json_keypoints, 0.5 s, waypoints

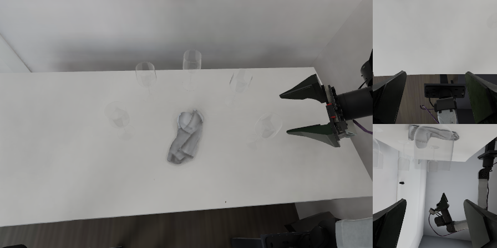R 276 -263 180, 12 73 -68, -99 11 -6, 87. L 273 357 299, 45 0 -89, 0 -100 0, 87. Camera 51 0 563, 48 -7 -88, -7 -100 4
{"right": {"points": [261.0, -350.4, 260.9, 328.5, -269.1, 183.1, 222.8, -257.5, 176.4]}, "left": {"points": [219.0, 357.1, 405.8, 273.0, 303.8, 298.5, 272.9, 410.8, 298.7]}}

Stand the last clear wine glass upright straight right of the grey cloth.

{"right": {"points": [259.8, -350.1, 260.6, 326.7, -266.1, 185.1, 220.9, -253.0, 181.3]}, "left": {"points": [218.7, 357.0, 405.9, 272.8, 303.7, 298.6, 272.7, 410.7, 298.8]}}
